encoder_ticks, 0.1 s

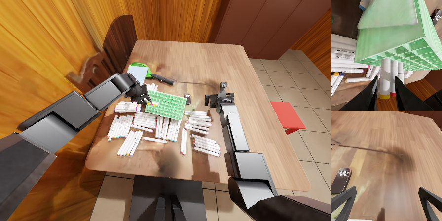R joints -6 8 -1 -86 1 0 34, 612 -277 144, 85 -11 -51, -4 -99 15, 99. L joints 41 -28 -53 80 94 51 -66, 559 119 150, -8 -51 -86, 34 -82 46, 27. Torso joints 20. Base. Camera 220 23 646, 50 0 -87, 0 -100 0
1979,2138,2035,1064,2058,2046,2433,99,2513,1734,1441,2964,3119,2627,1299,27,20,0,0,2048

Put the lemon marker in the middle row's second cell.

1979,2138,2035,1064,2058,2046,2433,99,2513,1727,1441,3002,3119,2666,1287,27,20,0,0,2048
